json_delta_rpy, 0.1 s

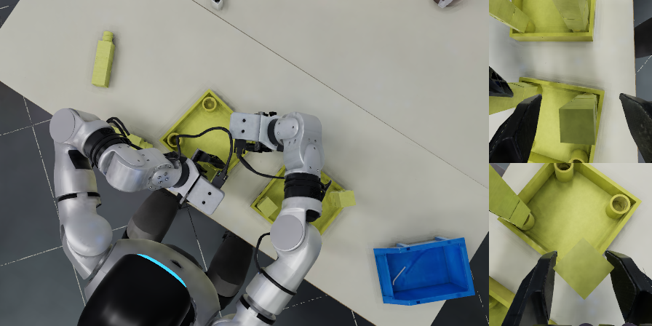R 317 36 114, -27 51 -82, 88 47 0, 42. L 202 34 137, 19 -48 -86, -97 2 -23, 69. Camera 228 -22 1043, 4 3 -100, 55 -83 0

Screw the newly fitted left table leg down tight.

{"right": {"position": {"x": 0.3, "y": -0.4, "z": 0.0}, "grip": 0.00}, "left": {"position": {"x": 0.1, "y": 2.0, "z": -1.5}, "rotation": {"roll": 3.2, "pitch": 0.5, "yaw": 0.7}, "grip": 0.85}}
